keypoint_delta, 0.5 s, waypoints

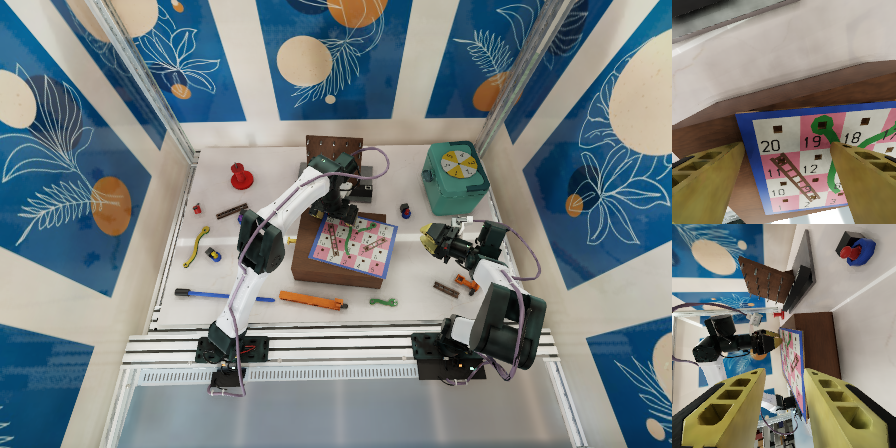R 248 825 436, -79 24 56, 19 97 -14, 36. L -10 861 512, 9 100 1, 94 -8 -33, 85. Camera 973, -1 87 50, 100 1 0

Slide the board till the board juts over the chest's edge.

R500500500499496501501504499 L510506496506496483500504493
